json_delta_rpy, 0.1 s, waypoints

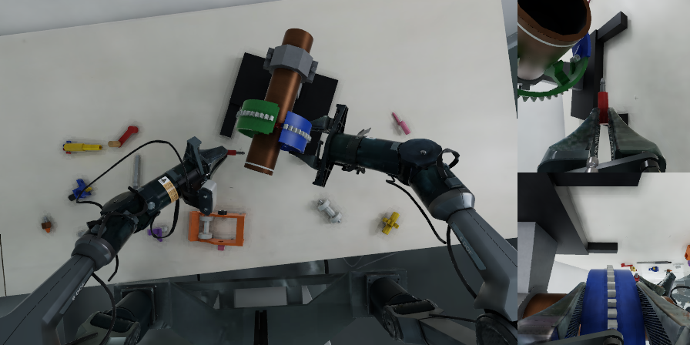R 372 -104 134, 29 76 -58, -94 34 -2, 56. L 355 71 108, 49 -68 -55, -62 17 -77, 11. Camera 296 -17 696, 2 1 -100, -5 -100 -1

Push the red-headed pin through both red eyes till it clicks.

{"right": {"position": {"x": -0.1, "y": -2.0, "z": 0.0}, "rotation": {"roll": 0.0, "pitch": 0.3, "yaw": 0.4}, "grip": 0.14}, "left": {"position": {"x": 0.6, "y": 0.0, "z": -0.5}, "rotation": {"roll": 0.2, "pitch": -0.2, "yaw": -0.1}, "grip": 0.00}}
